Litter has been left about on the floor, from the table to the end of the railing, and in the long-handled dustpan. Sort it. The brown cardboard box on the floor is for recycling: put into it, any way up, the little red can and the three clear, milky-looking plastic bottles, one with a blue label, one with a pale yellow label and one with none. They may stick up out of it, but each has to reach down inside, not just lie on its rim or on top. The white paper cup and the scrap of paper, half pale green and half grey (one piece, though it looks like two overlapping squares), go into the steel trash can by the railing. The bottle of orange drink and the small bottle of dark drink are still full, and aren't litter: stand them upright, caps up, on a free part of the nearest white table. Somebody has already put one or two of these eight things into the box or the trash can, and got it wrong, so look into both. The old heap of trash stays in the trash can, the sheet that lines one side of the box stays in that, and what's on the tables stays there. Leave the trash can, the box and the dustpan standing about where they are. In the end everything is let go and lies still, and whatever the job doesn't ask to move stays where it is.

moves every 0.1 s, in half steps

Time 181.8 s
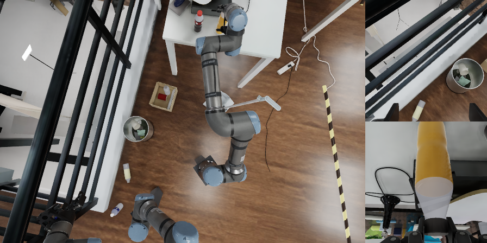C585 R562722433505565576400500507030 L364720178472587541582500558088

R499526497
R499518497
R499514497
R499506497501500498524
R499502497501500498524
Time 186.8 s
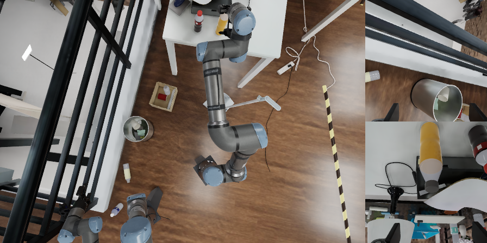C585 R560700415505565576400500507088 L341797169487582555492444582088

L564658486529432447500
L555610494523448460500
L538568497515466474500
L524538500509480484500
L513520499505490493500
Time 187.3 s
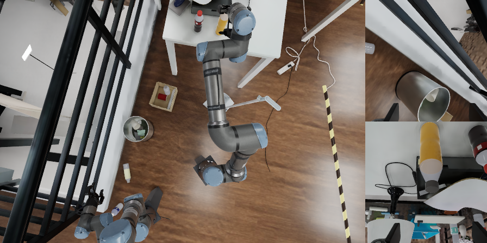C585 R560700415505565576400500507088 L348813168488578561462440570088

L506510499502494497500
L503504499
hold
hold
hold
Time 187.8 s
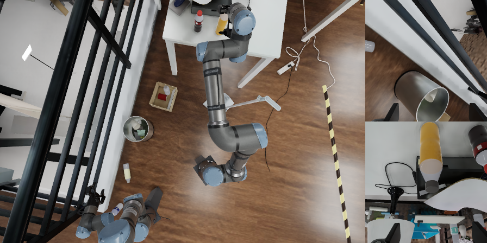C585 R560700415505565576400500507088 L349814167487578561459440569088

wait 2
L497502498
L490506493501498496500
L479516485501494491500
L464526475502488487500
L450542463504482481500
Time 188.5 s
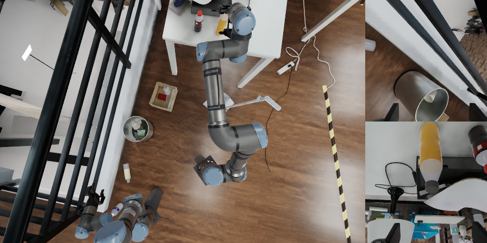C585 R560700415505565576400500507088 L347816166488578562456440567088

L438558449503476475500
L427576437504472469500
L419596427505466465500
L418616419509462460500
L419638410508460457500
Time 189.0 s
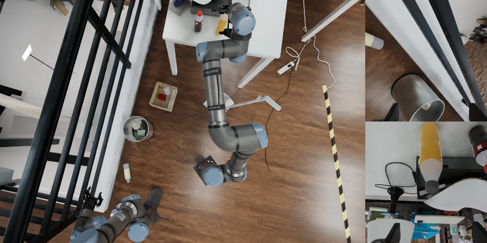C585 R560700415505565576400500507088 L336828157492578562437447557088

L425660404509456452500
L436682399510454451500
L450702400512452448500
L467720404513452446500
L487734410513450446500
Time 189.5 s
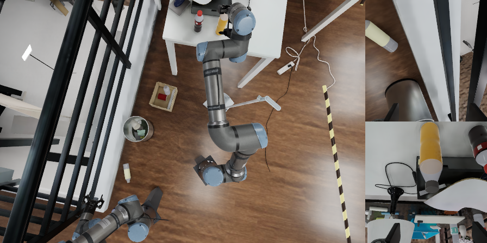C585 R560700415505565576400500507088 L327855142496576565414465536088

L509746421514450444500
L516692443510462458500
L532694454510464458500
L547698467511464456500
L565712477512462455500
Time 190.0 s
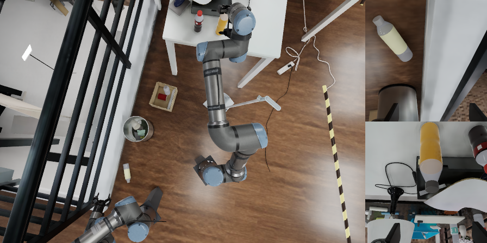C585 R560700415505565576400500507088 L330886133500572569402486515088

L581720488514460451500
L595718503514460451500
L603708516515462454500
L607690528512464458500
L605668539512468462500
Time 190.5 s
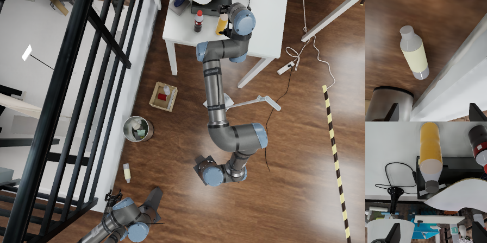C585 R560700415505565576400500507088 L343918133502566575401510494088

L598644544511472466500
L587620543509478472500
L573594539509482477500
L554566530504488483500
L535542520502492490500
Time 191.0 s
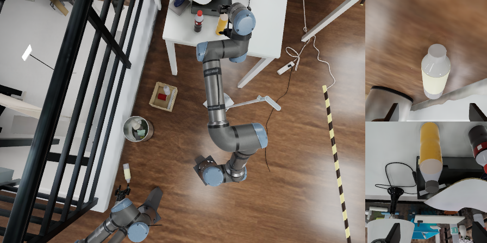C585 R560700415505565576400500507088 L355935139502563578404524483088

L521524512502496494500
L511514505
L505508503
L502504501
hold
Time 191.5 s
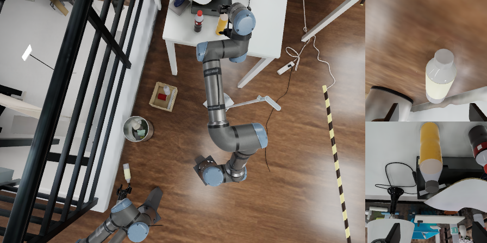C585 R560700415505565576400500507088 L357937140502562578405526482088

hold
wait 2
L500510500500500500470
L500520500500500500470
L503530499500500500470
L503536499
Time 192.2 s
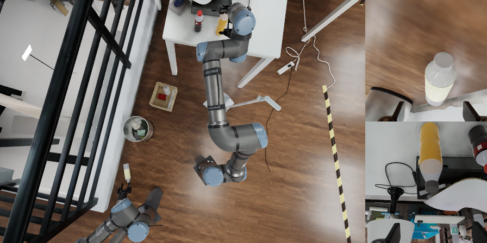C585 R560700415505565576400500507088 L357939140502562578405526482068

L503540499500500500483
L501540498
L500532500
L500530500
L500528500
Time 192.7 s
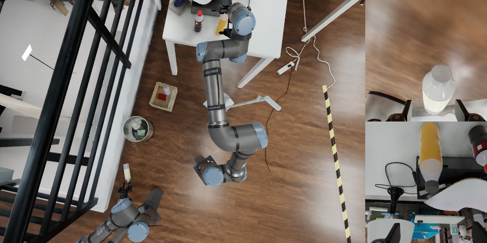C585 R560700415505565576400500507088 L357944140503562578405526482058

L500526500
L500526500
L500524500
L498524499
L498520499
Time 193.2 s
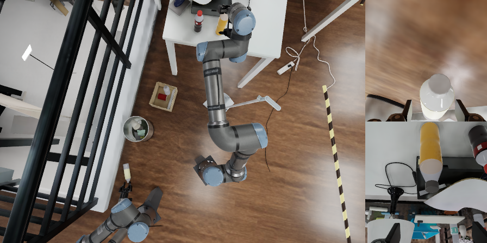C585 R560700415505565576400500507088 L357948140503562578405526482058

L499518497
L501518498
L501516498
L501516498
L500516500
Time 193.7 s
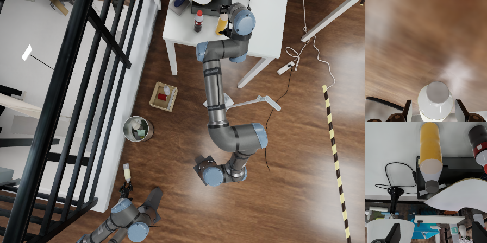C585 R560700415505565576400500507088 L357951140503562578405526482058

L500512500
L500510500
L500510500
L500510500
L498510499
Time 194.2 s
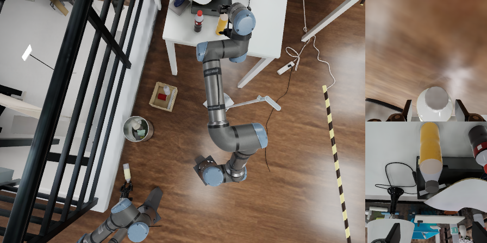C585 R560700415505565576400500507088 L358953140503562578405526482058

L498508499
L498508499
L500508500
L500508500
L500508500
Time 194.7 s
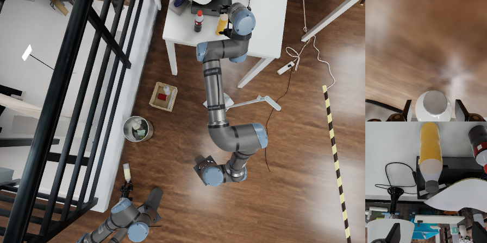C585 R560700415505565576400500507088 L357954140503562578405526482058

L500506500
L500506500
L500506500
L500508500
L500506500
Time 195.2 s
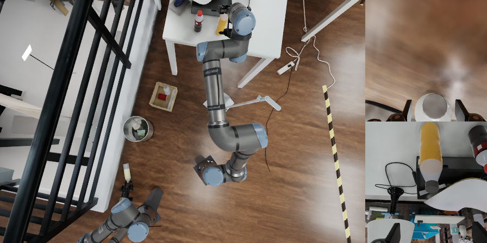C585 R560700415505565576400500507088 L358955140503562578405526482058

L498506499500500500460
L498504499500500500460
L498502499500500500460
hold
L500500500500500500460
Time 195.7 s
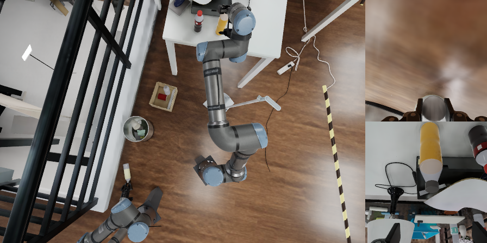C585 R560700415505565576400500507088 L357956140503562578405526482029

L500500500500500500470
L500500500500500500472
L500500500500500500472
L500500500500500500472
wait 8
L500464500
L502430501
L511384508501506498490
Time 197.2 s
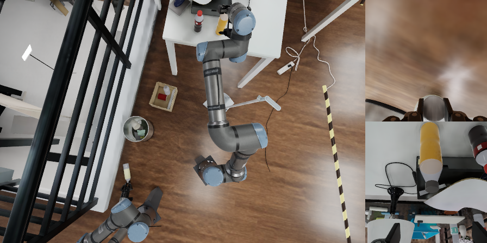C585 R560700415505565576400500507088 L358953140503562579405527482028

L518350513501512498490
L536330525505522496490
L533364523505520496490
L546360532509526494490
L551358543509532494490
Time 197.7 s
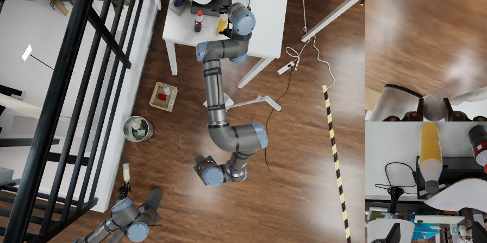C585 R560700415505565576400500507088 L362931144511560579405529492028

L557344552509540497490
L559332565510548500490
L547368552509538501490
L545366558508542503490
L543366568507546507490
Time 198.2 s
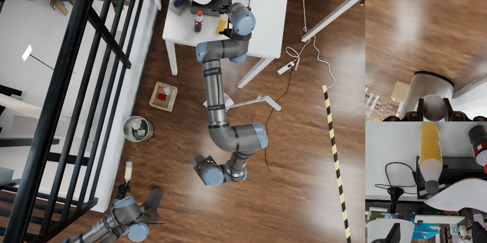C585 R560700415505565576400500507088 L370909152528556578405529513028

L543356581508552513490
L542352597509558518490
L532386580507546515490
L530388587507548517490
L528394597510548521490
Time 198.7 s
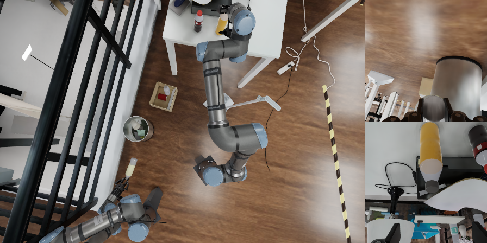C585 R560700415505565576400500507088 L375890164544556570410521539028

L529390613511552527490
L531388631514554532490
L534388643516556533490
L529414613513544526490
L534414619516542526490
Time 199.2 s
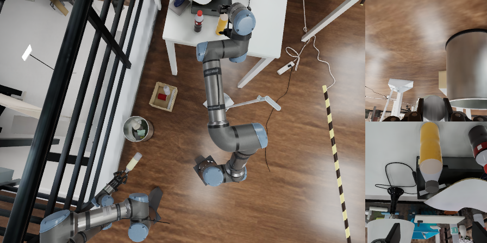C585 R560700415505565576400500507088 L379875182553559561422506562028

L540414625518542527490
L550406639522544528490
L542424612517534521490
L548420616518536523490
L556418619521536522490
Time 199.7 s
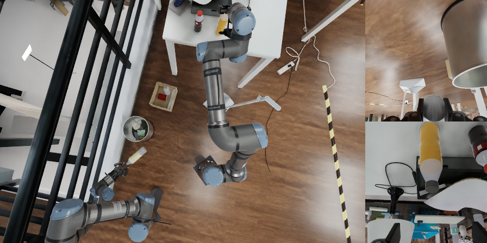C585 R560700415505565576400500507088 L386863200557560555436490576028

L567408632525540524490
L578400640527540524490
L566420609522532518490
L570418610525532517490
L582414606526532515490
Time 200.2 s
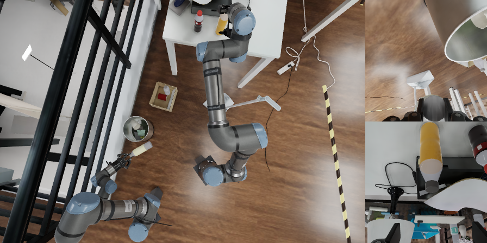C585 R560700415505565576400500507088 L396850218561560552453475585028

L595406612529534515490
L578424588521526512490
L578426581522524510490
L574430576520524509490
L558446557514518507490
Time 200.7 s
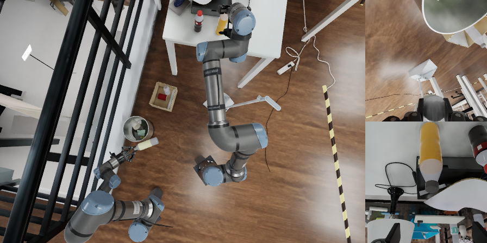C585 R560700415505565576400500507088 L408839232564558550468462587028

L540462540511512505490
L525476524508508503490
L511486512
L504492508
L502494504
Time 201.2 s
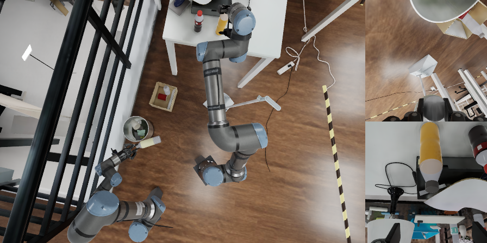C585 R560700415505565576400500507088 L412836235566557549472458587028

L501496503
hold
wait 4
L498504503501502503490
L491510516506508509490
L483518539512518518490
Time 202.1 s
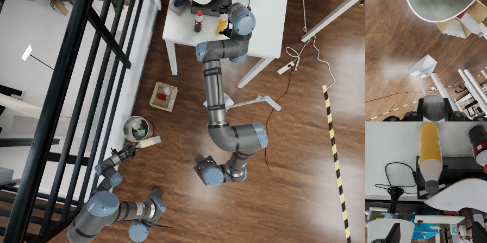C585 R560700415505565576400500507088 L411835237566558549474457586028

L474530565521532529490
L467542596533546540490
L465554627542558551490
L467566657553572561490
L476576685560582568490
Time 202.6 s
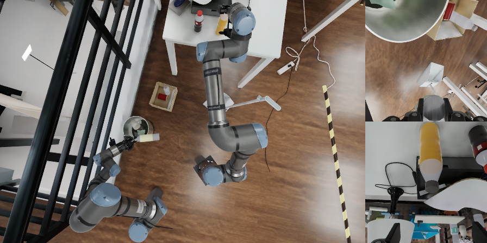C585 R560700415505565576400500507088 L406841252563564544506439579028

L488582711568592574490
L507588731573600577490
L529590746578606581490
L533572691560582561490
L552572695563584561490
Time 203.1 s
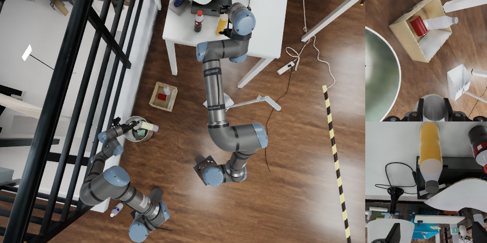C585 R560700415505565576400500507088 L407853285557572539562431537028

L573572697564586562490
L597576711571594566490
L621576718575600571490
L602560668557578554490
L615556658557576554490
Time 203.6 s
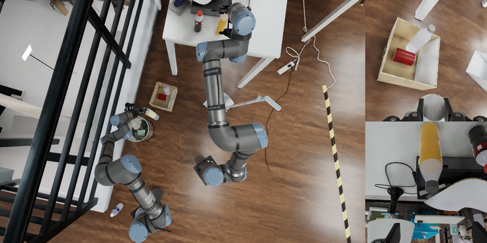C585 R560700415505565576400500507088 L420863314551577540586453481028

L624552644555574550490
L636550641557574552490
L641548630555572548490
L635542611550564544490
L617534588541552536490
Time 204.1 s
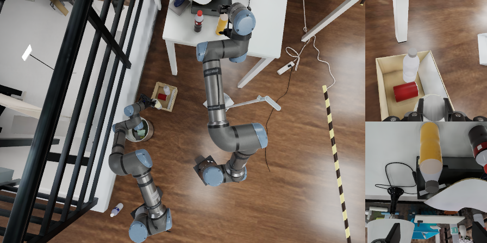C585 R560700415505565576400500507088 L439870335547577544579486441028

L589526562531538526490
L559518538519524518490
L535514520510514510490
L519510508505508506490
L510508502
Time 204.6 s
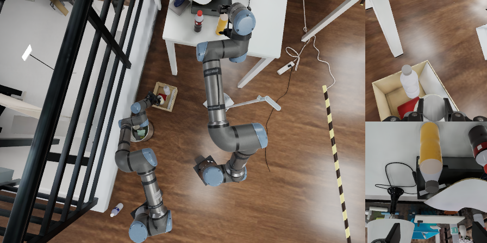C585 R560700415505565576400500507088 L447871341545577546571500430028

L504508501
L503508499
L501506498
L501504498
hold
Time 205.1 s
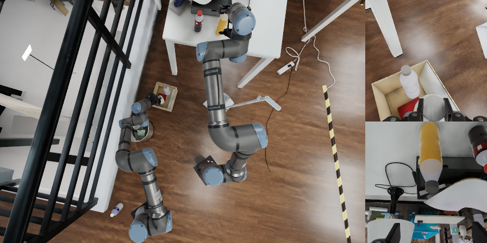C585 R560700415505565576400500507088 L448872341545577546571500429028

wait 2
L500512500
L501524498
L501536498
L500532500
L500536500
